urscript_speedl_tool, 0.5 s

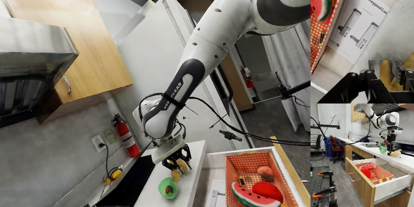R -24 356 528, 18 98 6, -98 18 3, 32. Camera 378, -4 8 100, 90 44 0

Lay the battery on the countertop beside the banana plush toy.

speedl(in_tool([-0.009, -0.083, -0.122, -0.09, -0.06, -0.35]), a=5)
rq_move(73)
